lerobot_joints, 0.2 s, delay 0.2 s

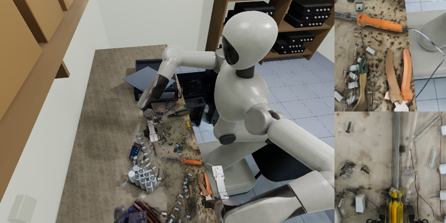R joints 95 11 -125 -67 50 33 48, 470 -43 21, -1 9 -100, 99 11 0, 28. L joints -22 111 53 -104 -33 -17 -61, 236 411 118, -1 -43 -90, -100 3 -1, 48. Camera 468 596 990, -11 -65 -75, -99 16 0
{"right_j1.pos": 94.7, "right_j2.pos": 10.9, "right_j3.pos": -125.4, "right_j4.pos": -66.5, "right_j5.pos": 49.8, "right_j6.pos": 33.1, "right_j7.pos": 48.1, "right_grip.pos": 40, "left_j1.pos": -22.2, "left_j2.pos": 110.6, "left_j3.pos": 53.0, "left_j4.pos": -104.0, "left_j5.pos": -32.9, "left_j6.pos": -17.2, "left_j7.pos": -60.7, "left_grip.pos": 69}

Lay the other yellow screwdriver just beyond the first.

{"right_j1.pos": 93.4, "right_j2.pos": 10.6, "right_j3.pos": -125.6, "right_j4.pos": -65.7, "right_j5.pos": 49.5, "right_j6.pos": 32.7, "right_j7.pos": 47.3, "right_grip.pos": 40, "left_j1.pos": -22.2, "left_j2.pos": 110.6, "left_j3.pos": 53.0, "left_j4.pos": -104.0, "left_j5.pos": -32.9, "left_j6.pos": -17.2, "left_j7.pos": -60.7, "left_grip.pos": 70}
